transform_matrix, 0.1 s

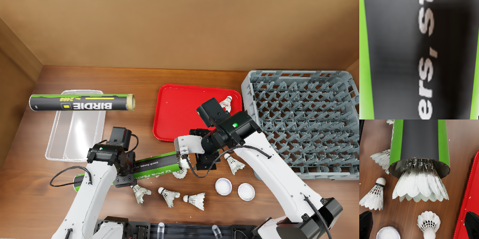R 244 5 227, -11 42 -90, 98 18 -4, 83. L 200 228 123, -1 -5 -100, 98 18 -2, 67. Camera 75 54 891, 41 0 -91, 3 -100 1
right matrix: -0.148 0.982 -0.113 0.244 0.887 0.183 0.424 0.005 0.437 -0.037 -0.899 0.227; gripper: 0.083
left matrix: -0.184 0.983 -0.006 0.200 0.981 0.184 -0.055 0.228 -0.053 -0.016 -0.998 0.123; gripper: 0.067

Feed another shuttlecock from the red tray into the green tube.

right matrix: -0.160 0.983 -0.089 0.245 0.880 0.183 0.439 0.000 0.448 -0.008 -0.894 0.235; gripper: 0.084
left matrix: -0.185 0.983 -0.006 0.200 0.981 0.184 -0.055 0.228 -0.053 -0.016 -0.998 0.123; gripper: 0.026
